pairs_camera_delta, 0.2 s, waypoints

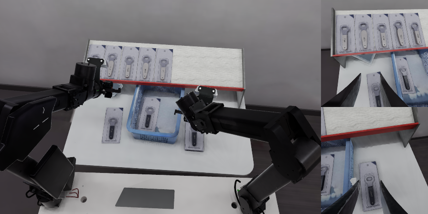R 143 26 962, 16 -11 98, 97 22 -13, 37. L -205 -78 978, 19 -21 96, 98 14 -16, 35. Camera 943, 1 -55 -83

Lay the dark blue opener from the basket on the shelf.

R: position x=-63 y=-1 z=+21 rotation rx=-4.0 ry=-1.4 rz=-0.7 grip=-1 | L: position x=-57 y=+17 z=-24 rotation rx=+2.3 ry=+1.1 rz=+3.8 grip=+1
